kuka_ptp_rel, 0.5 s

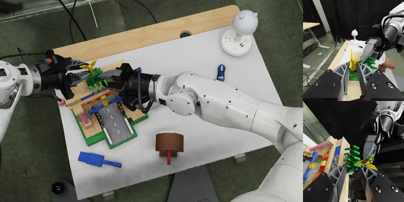R joints -39 -38 10 -97 -14 -11 0, 484 -6 311, 49 82 -30, 41 9 91, 25. L joints 38 -50 -35 -78 -32 20 -55, 512 35 339, 18 -82 -54, -98 -20 -2, 15. Camera 83 -37 1230, 31 -8 -95, -26 -96 0

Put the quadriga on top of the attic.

R: GRIP(25.2)
L: PTP_REL {A1 0.32, A2 -0.34, A3 0.24, A4 0.68, A5 0.28, A6 -1.09, A7 0.04}
L: GRIP(0.0)
